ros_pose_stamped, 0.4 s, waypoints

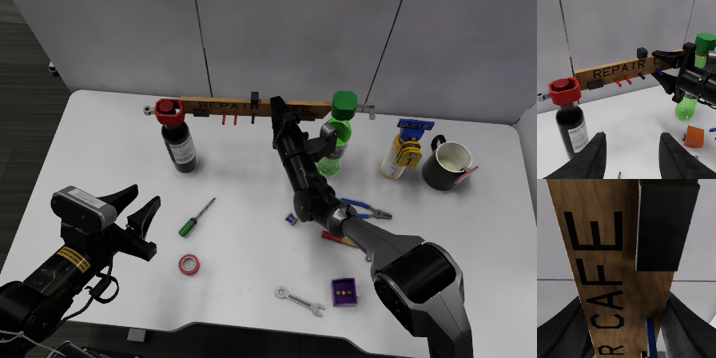R 519 36 226, 91 41 0, 0 0 -100, 46. L 243 217 343, 88 -34 -34, -36 -93 1, 36. Camera -4 -7 938, 46 5 -89, 12 -99 0
right_pose: {position: {x: 0.5194, y: 0.0364, z: 0.2257}, orientation: {x: -0.594, y: 0.383, z: -0.383, w: 0.595}}
right_gripper: {position: 0.0458}
left_pose: {position: {x: 0.2432, y: 0.2165, z: 0.3432}, orientation: {x: 0.804, y: -0.146, z: 0.566, w: 0.110}}
left_gripper: {position: 0.0358}

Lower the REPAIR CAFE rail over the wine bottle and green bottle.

right_pose: {position: {x: 0.5196, y: 0.0367, z: 0.2156}, orientation: {x: -0.594, y: 0.382, z: -0.384, w: 0.595}}
right_gripper: {position: 0.0345}
left_pose: {position: {x: 0.2431, y: 0.2164, z: 0.3429}, orientation: {x: 0.804, y: -0.146, z: 0.566, w: 0.110}}
left_gripper: {position: 0.0359}
